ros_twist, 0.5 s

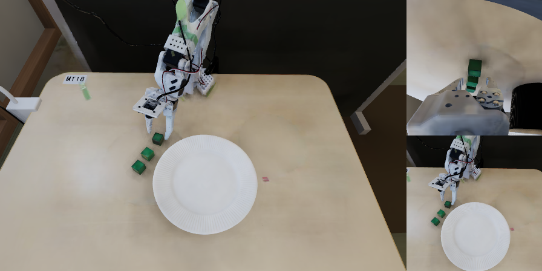R 161 -83 38, 54 -30 -79, 35 93 -12, 33. Camera 441 -11 456, -54 6 -84, 5 100 4

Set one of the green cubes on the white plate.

twist: {linear: {x: 0.012, y: -0.007, z: -0.019}, angular: {x: 0.02, y: 0.04, z: 0.00}}
gripper: {position: 0.000}
